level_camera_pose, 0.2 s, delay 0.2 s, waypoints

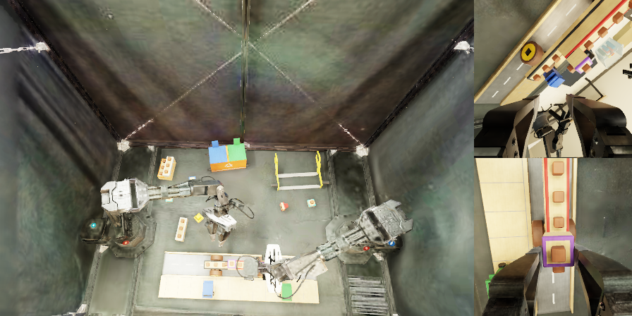R 101 1099 89, -27 96 11, 1 -11 99, 31. L -76 1080 178, -2 70 -72, 69 -51 -52, 35. Camera 1240, 0 90 44, 100 0 0
R525775272473596511501489599031 L481770294498570428569449448035

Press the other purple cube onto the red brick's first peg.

R525775272474596512502488599000 L478771289498585448549456425034
